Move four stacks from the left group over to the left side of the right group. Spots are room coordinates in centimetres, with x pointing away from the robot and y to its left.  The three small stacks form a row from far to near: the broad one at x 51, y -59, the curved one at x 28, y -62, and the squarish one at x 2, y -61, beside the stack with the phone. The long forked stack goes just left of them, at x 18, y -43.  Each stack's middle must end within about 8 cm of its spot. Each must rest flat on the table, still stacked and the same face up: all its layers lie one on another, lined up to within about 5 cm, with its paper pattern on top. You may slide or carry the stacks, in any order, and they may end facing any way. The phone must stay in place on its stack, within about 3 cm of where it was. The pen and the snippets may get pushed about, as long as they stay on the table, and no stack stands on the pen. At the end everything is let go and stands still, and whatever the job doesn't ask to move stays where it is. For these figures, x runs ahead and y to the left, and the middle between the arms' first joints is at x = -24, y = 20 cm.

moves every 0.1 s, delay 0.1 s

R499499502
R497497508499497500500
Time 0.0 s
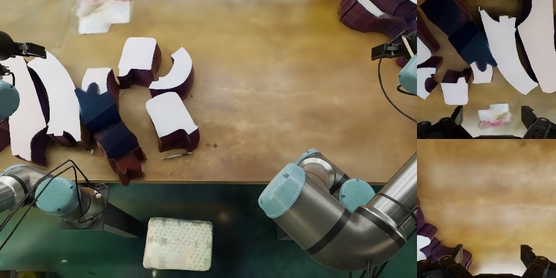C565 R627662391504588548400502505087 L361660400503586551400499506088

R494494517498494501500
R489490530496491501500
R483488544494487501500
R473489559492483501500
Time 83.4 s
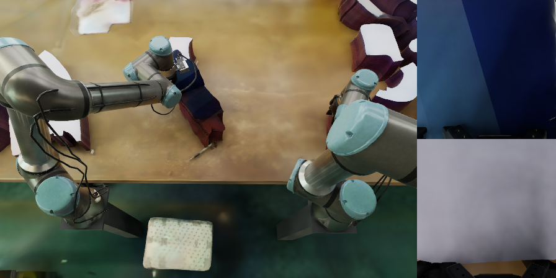C565 R620760385500600500486500401087 L453762428500600500538500408088

R512500495 L524501503
R512500495 L524501503500503500500
R513500495 L524501502
R513500495 L525501502
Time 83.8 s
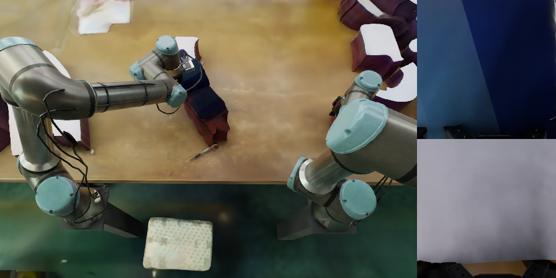C565 R622760384500600500486500401087 L459762428500600500537500407088

R513501495 L525501502500503500500
R513501495 L526501502
R513501495 L526501502
R512500495 L524501502499502500500
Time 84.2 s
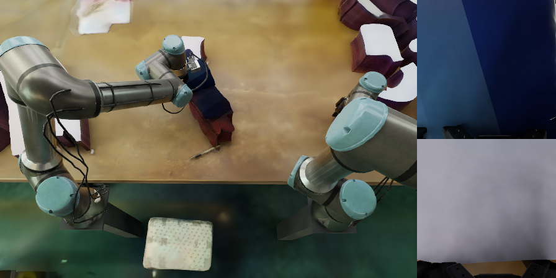C565 R626760383500600500486500401087 L465762429500600500535500406088

R512500495 L524501502499502500500
R512500495 L524501501500503500500
R512500495 L525501501
R512501495 L525501500
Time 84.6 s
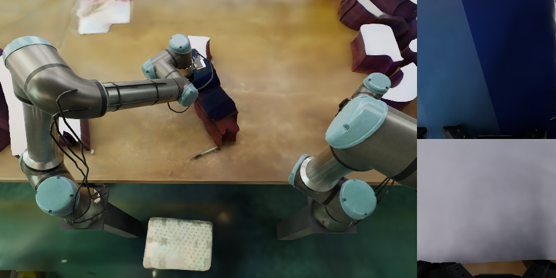C565 R628760381500600500486500401087 L470762429500600500533500406088

R512501495 L526501501500503500500
R513501495 L526501501
R513500495 L526501501
R512500496 L524501501500502500500
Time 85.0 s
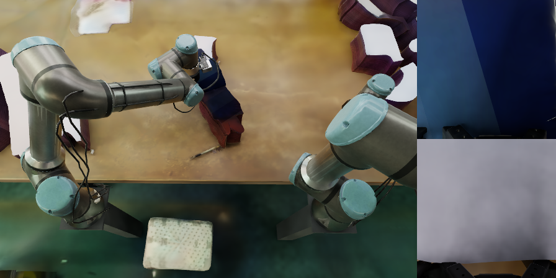C565 R631760380500600500486500401087 L476762429500600500531500405088

R512500496 L524501500500502500500
R512500495 L524501500500503500500
R512501495500499501500 L525501500
R512501495 L525501499
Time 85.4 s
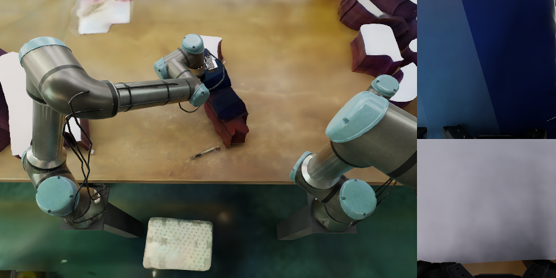C565 R634760379501600500486500401087 L482762429500600500530500405088

R512501495 L526501499500503500500
R513500495 L526501499
R513500495 L526501500
R512500495 L524501500500502500500
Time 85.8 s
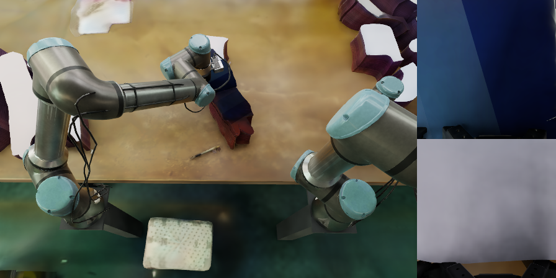C565 R637760378500600500487500401087 L488762429500600500528500404088

R512500496 L524501500500502500500
R512500496 L524501499500503500500
R512500496 L525501499
R513500496 L525501499
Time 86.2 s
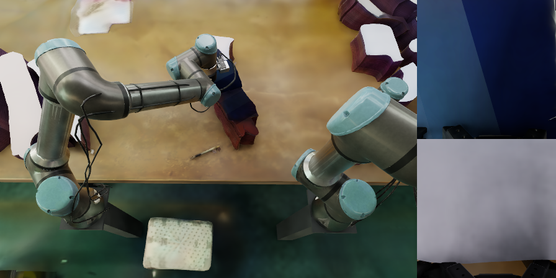C565 R640760377500600500487500401087 L493762429500600500526500404088

R513500496 L525501499500503500500
R513501496 L526501499
R513501495500499500500 L526501499500503500500
R512501496 L524501499
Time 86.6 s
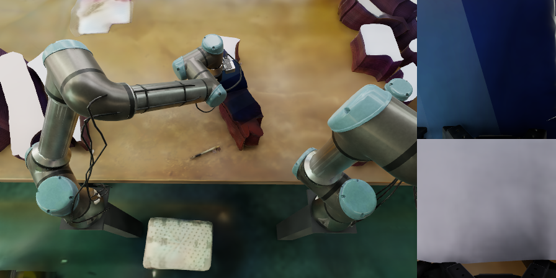C565 R643760375500600500487500401087 L499762428500600500524500403088

R512500496 L524501498
R512500496 L524501498500502501500
R513500496 L525501498500503501500
R514500496 L525501498
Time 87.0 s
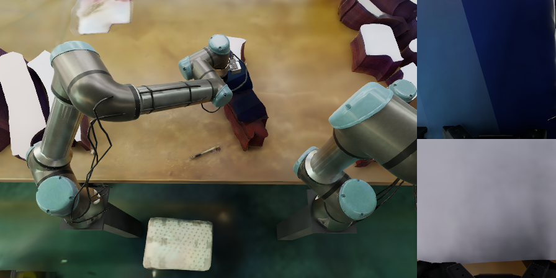C565 R646760374500600500488500401087 L505762428500600500523500403088

R514500496 L526501498
R514500496 L526502498500503500500
R514500496 L526502498
R513500496 L524502498
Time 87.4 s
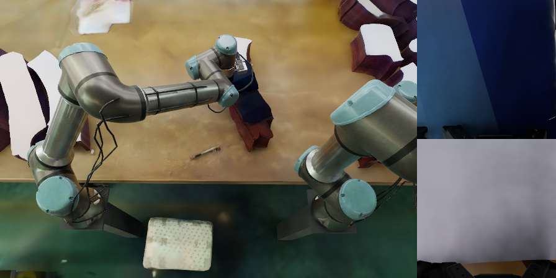C565 R649760373500600500488500401087 L511762427500600500521500402088

R513500496 L524501498499503500500
R513500496500499500500 L524501498
R513500496 L525501498
R513500496 L525502498500503500500
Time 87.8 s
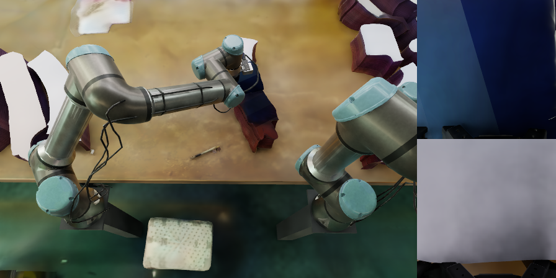C565 R652760372500600500488500401087 L516762427500600500519500402088

R514500496 L526502497
R514500496 L526502497500503500500
R514500496 L526502497500503500500
R513500496 L524502498
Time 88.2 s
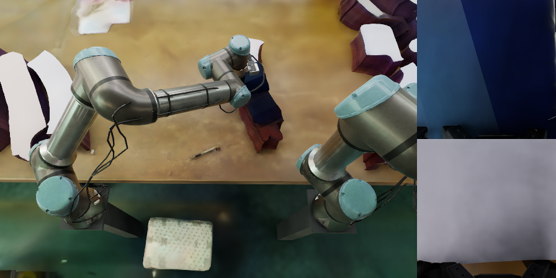C565 R655760371500600500488500401087 L522762426500600500517500401088

R513500496 L523502498500503500500
R513500496 L524502497
R514500496500499500500 L524502497500503500500
R514500496 L525501497
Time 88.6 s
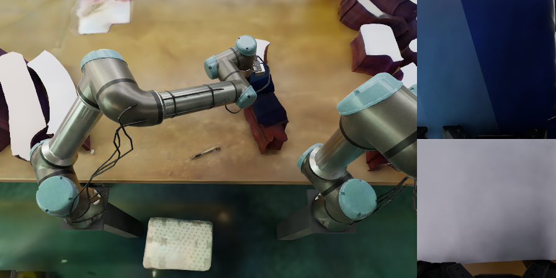C565 R658760370500600500488500401087 L528762426500600500515500401088

R514500496 L525502497500503500500
R514500496 L526502497
R514500496 L526502497500503500500
R513500497 L524502497
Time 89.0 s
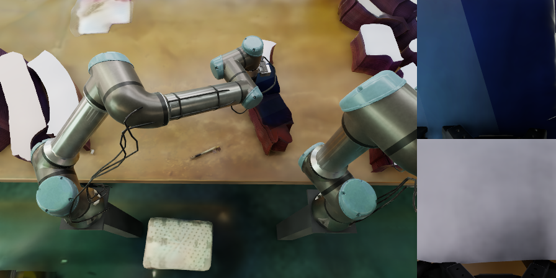C565 R661760368500600500489500401087 L533762425500600500513500401088

R513501497 L524502497
R513501496 L524502497500503500500
R514500496 L524502496
R514500496500499500500 L525502496
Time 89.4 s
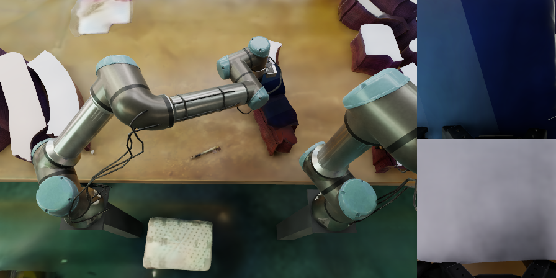C565 R664760368500600500489500401087 L539762424500600500512500401088

R512500496 L521502497
R514500496 L521502497500502500500
R516500495 L521502497
R516500495 L519502497500502500500
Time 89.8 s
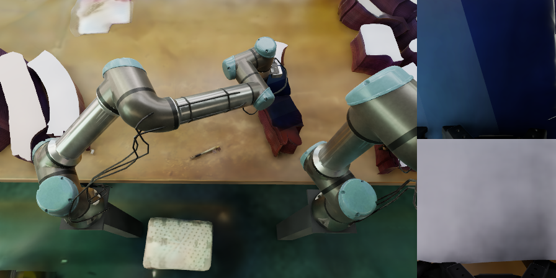C565 R667760366500600500490500401087 L544762423500600500510500401088

R515500496 L517502497
R512500497 L512502497
R508500498 L509502498
R501499499 L501501498
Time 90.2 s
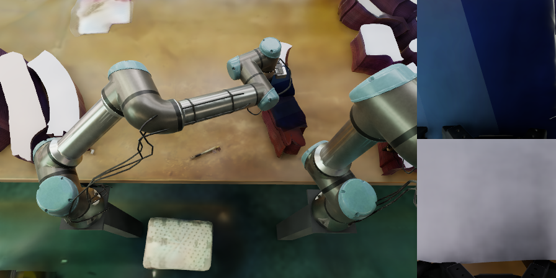C565 R670760365500600500490500400087 L548762423500600500509500400088

R494498500 L494500499
R489486500 L489487499
R485474501 L485474499
R484453501 L485451500
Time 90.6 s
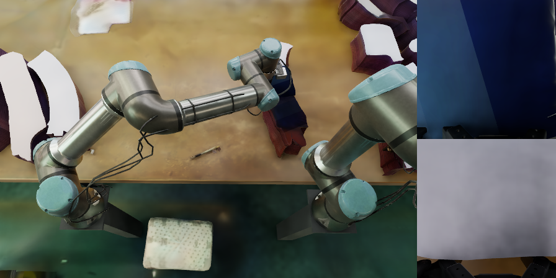C565 R669759365500600500490500400087 L548761422500600500509500400088

R486435501 L484434501
R489424501 L487424501
R491419500 L490418501
R493437500 L494436501
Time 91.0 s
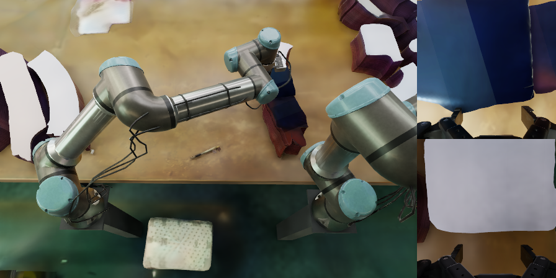C565 R666745366500600500490500400087 L544748422500600500509500400088

R495457500 L496456501
R497475500 L497474501
R499487500 L498486501
R499494500 L499493501
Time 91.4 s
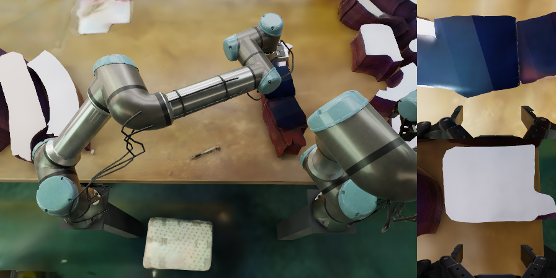C565 R665733366500600500490500400087 L543735422500600500509500400088

R500497500 L499496501
hold
hold
L500502500
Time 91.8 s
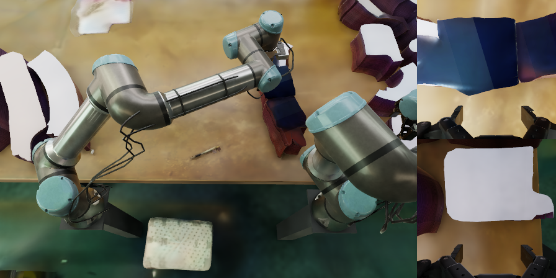C565 R665732365500600500490500400087 L543734423500600500508500400088

L500503500
L501503499
L500503499
L500502499
hold
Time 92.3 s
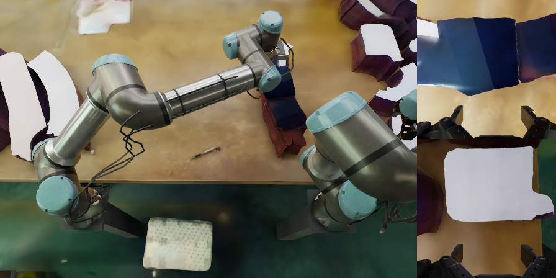C565 R665732366500600500490500400087 L543734423500600500508500400088

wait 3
L498498499
L489491497
L476482494
L460470491
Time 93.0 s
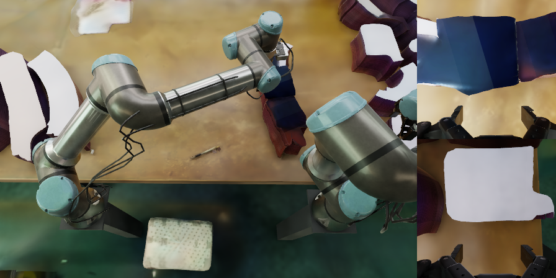C565 R665732366500600500490500400087 L542734422500600500509500400088

L443461486
L426456481
L411454475
L399455469
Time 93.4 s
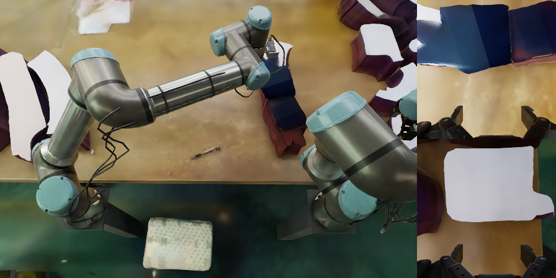C565 R665732366500600500490500400087 L530725419500600500509500400088

L390460464
L385467459
L385475457
L391483457
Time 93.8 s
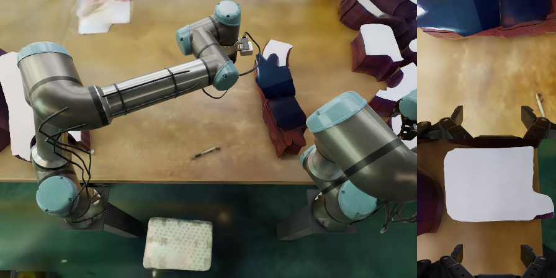C565 R665732365500600500490500400087 L505715412500600500509500400088

L401490460
L417496465
L438499474
L460500483
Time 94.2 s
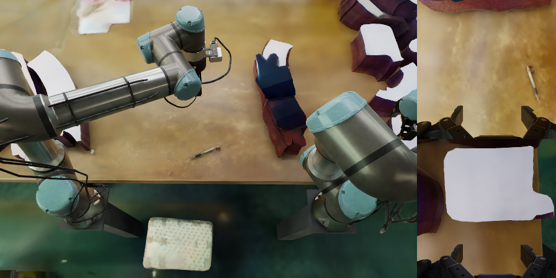C565 R665732365500600500490500400087 L480712403500600500509500400088

L477501491
L488500496
L494500498
L497500500
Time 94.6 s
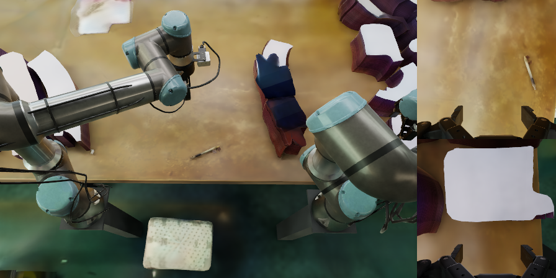C565 R665732365500600500490500400087 L473712400500600500509500400088

hold
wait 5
R499500503
R495499510500499500500
R488498522
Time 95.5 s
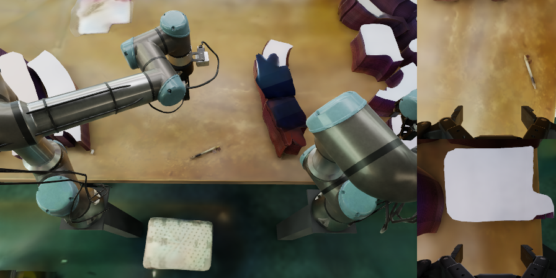C565 R665732366500600500490500400087 L472712400500600500508500400088

R479497537500497500500
R468496552500496500500
R455496567500496500500
R440496578500495500500
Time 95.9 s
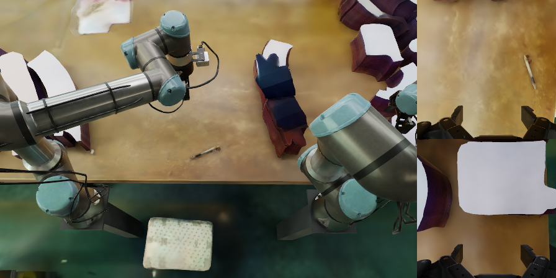C565 R661731374500600500492500400087 L472712400500600500508500400088

R423497587500495500500
R405499591500494500500
R421500570500495500500
R407502569500495500500
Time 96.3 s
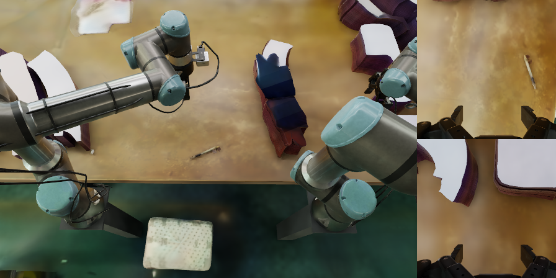C565 R645730394500600500496500400087 L472712400500600500508500400088

R391504567500495500500
R411503552500496500500
R392505551499495500500
R376507546499495500500
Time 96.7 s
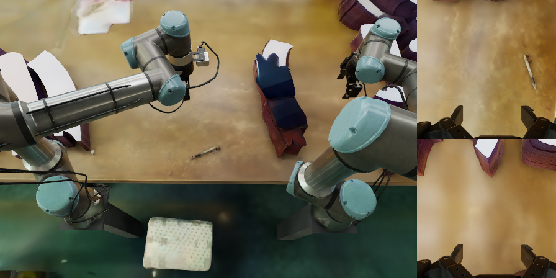C565 R623731411500600500501500400087 L472712400500600500509500400088

R398507534500496500500
R381509530500496500500
R371511522500495500500
R395509515500496500500
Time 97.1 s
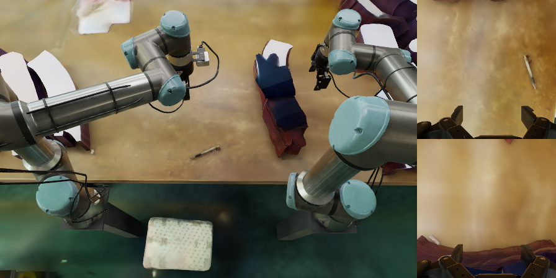C565 R597732421500600500504500400087 L472712400500600500509500400088

R385511508500496500500
R382512500500496500500
R378513493500496500500
R383513488500496500500
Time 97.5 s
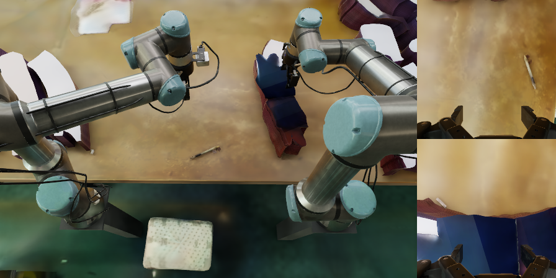C565 R569735425500600500508500400087 L472712400500600500509500400088

R399512485500497499500
R424509487
R451506490
R472504494
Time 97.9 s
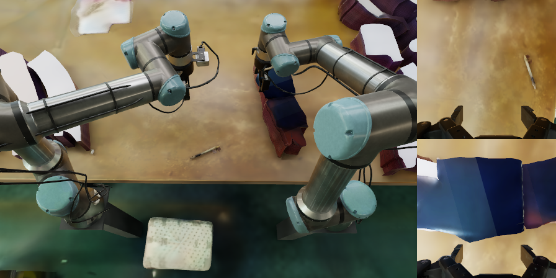C565 R544737423500600500511500401087 L472712400500600500509500400088

R486502497
R493502498
R497501499
hold
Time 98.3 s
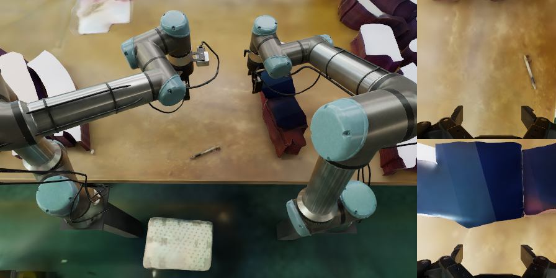C565 R539738422500600500511500401087 L472712400500600500509500400088

hold
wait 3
R501506500
R501512500
R500518500
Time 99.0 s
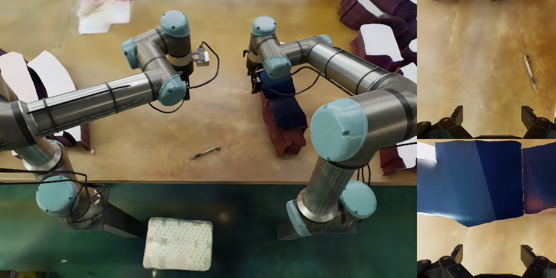C565 R538738422500600500511500401087 L472712400500600500509500400088

R500520500
R500522500
R500523500
R500524499
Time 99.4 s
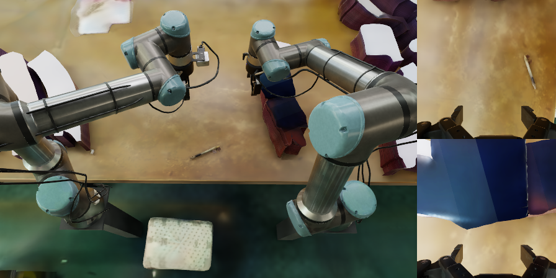C565 R538743423500600500511500401087 L472712400500600500509500400088

R500525499
R500525499
R500526499
R500524499
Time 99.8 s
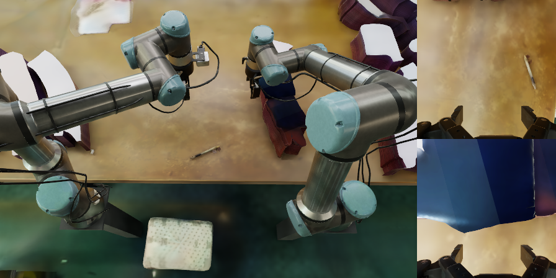C565 R538748423500600500511500401087 L472712400500600500509500400088

R501525499
R501524499
R501525499
R501523500
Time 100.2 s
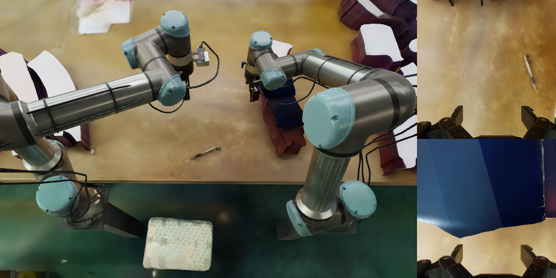C565 R538754422500600500511500401087 L472712400500600500509500400088

R504521500
R507519501
R512514501
R517509502
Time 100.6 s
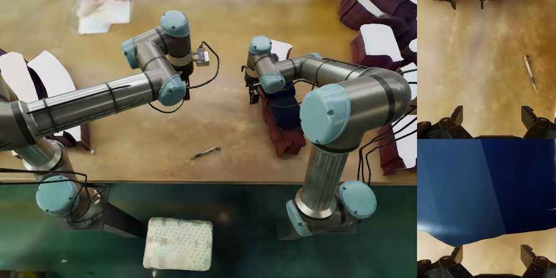C565 R539759423500600500511500401087 L472712400500600500509500400088

R521506502
R523503502
R524502503
R524500503
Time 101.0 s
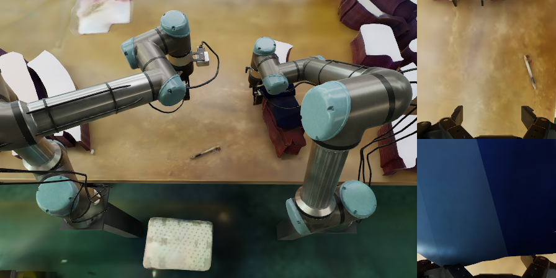C565 R544761423500600500511500401087 L472712400500600500509500400088

R519500503
R519500500
R520499498500501501500
R522499496
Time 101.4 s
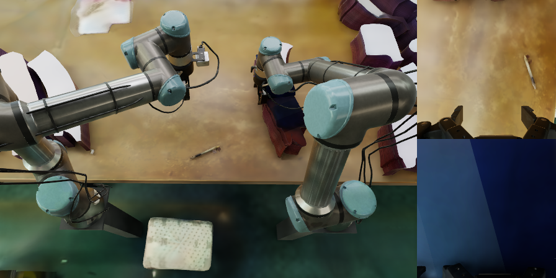C565 R549762423500600500511500401087 L472712400500600500509500400088

R524499495
R524499494
R524500494
R525500494
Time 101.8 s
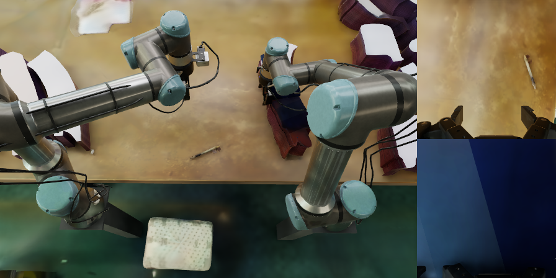C565 R554761422500600500510500401088 L472712400500600500509500400088

R523500494
R523500494
R523499494
R524499494500501500500
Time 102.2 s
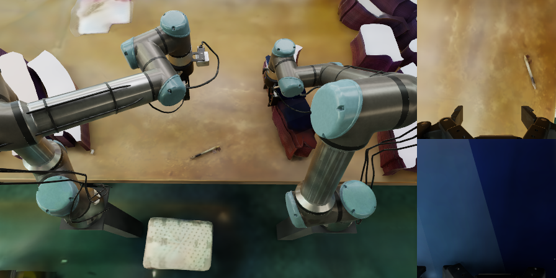C565 R560761421500600500510500401088 L472712400500600500509500400088

R524499494
R524499494
R525500494
R525500494
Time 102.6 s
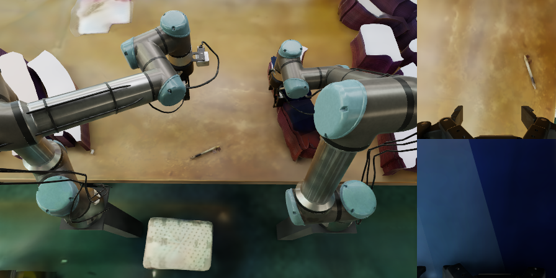C565 R565761419500600500509500400088 L472712400500600500509500400088

R523500495
R523500494
R523499494
R523499494500501500500
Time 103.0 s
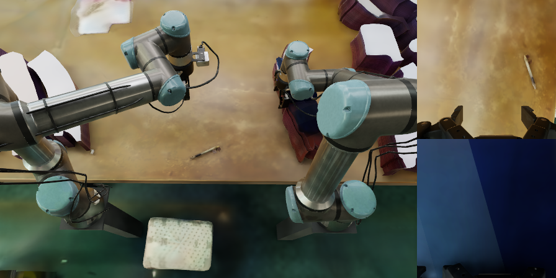C565 R571761418500600500509500400088 L472712400500600500509500400088

R524499494
R524499494
R525500494
R525500494
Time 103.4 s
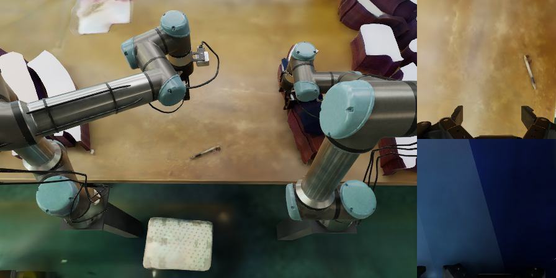C565 R576761416500600500509500400088 L472712400500600500509500400088

R523500494
R523500494
R523499494
R523499494500501500500
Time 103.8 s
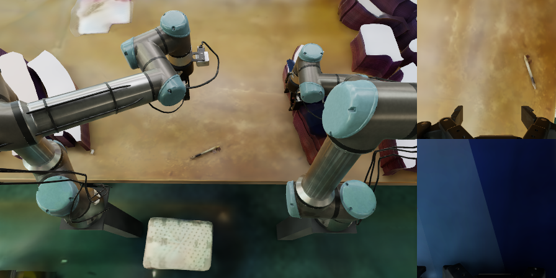C565 R582761415500600500508500400088 L472712400500600500509500400088

R524499494
R524499494
R525500494
R525500494
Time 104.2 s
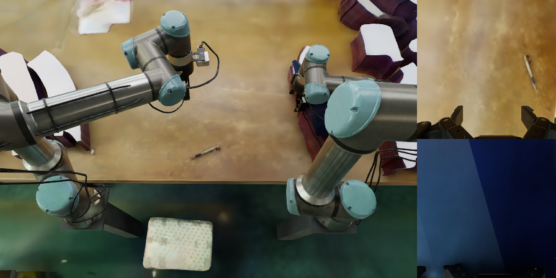C565 R587761413500600500508500400088 L472712400500600500509500400088

R523500495
R523499494
R523499494
R523499494500501500500
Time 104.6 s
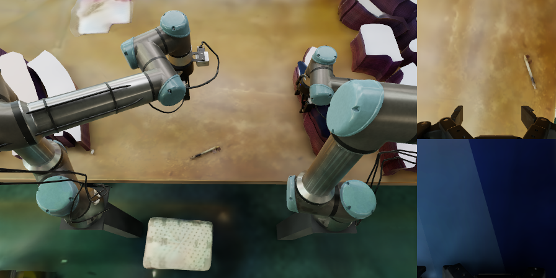C565 R593761412500600500508500400088 L472712400500600500509500400088

R524499494
R524500494
R524500494
R524500494
